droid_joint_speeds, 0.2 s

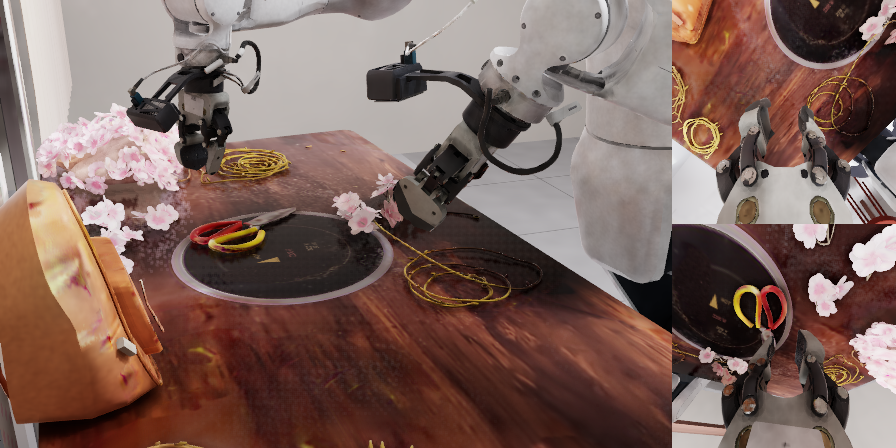R joints -28 -57 40 -61 -36 -11 86, 525 -298 104, 7 4 -100, 48 -87 0, 30. L joints 75 -66 -64 -120 58 -17 -78, 374 87 155, 36 -43 -83, -80 -60 -4, 37. Camera 747 725 438, -36 -85 -38, -92 39 0

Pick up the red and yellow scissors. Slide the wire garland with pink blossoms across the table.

[0.04, -0.13, -0.07, 0.26, -0.06, -0.05, -0.09, 0.75, -0.15, -0.07, 0.22, 0.12, -0.02, 0.00, -0.07, 0.70]
